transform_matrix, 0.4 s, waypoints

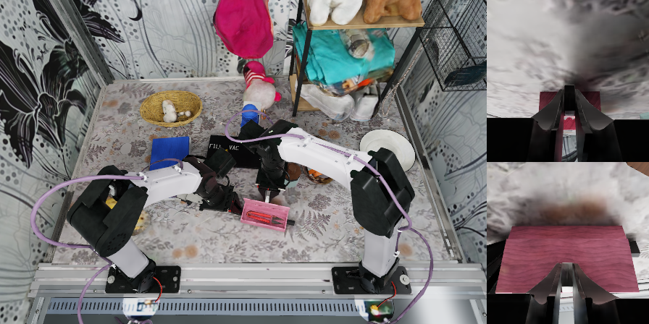R 219 -38 76, 2 0 -100, -23 -97 -1, 10. L 196 55 14, -5 -26 -96, 97 -23 1, 9. Camera -117 6 852, 50 3 -86, 1 -100 -3
right matrix: 0.973 -0.230 0.015 0.219 -0.230 -0.973 0.005 -0.038 0.014 -0.008 -1.000 0.076; gripper: 0.010
left matrix: 0.222 0.974 -0.053 0.196 0.938 -0.228 -0.262 0.055 -0.267 0.008 -0.964 0.014; gripper: 0.009

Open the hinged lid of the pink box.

right matrix: 0.970 -0.238 0.041 0.230 -0.237 -0.971 -0.011 -0.041 0.043 0.001 -0.999 0.072; gripper: 0.007
left matrix: 0.226 0.972 -0.062 0.193 0.935 -0.234 -0.265 0.056 -0.273 0.002 -0.962 0.013; gripper: 0.000
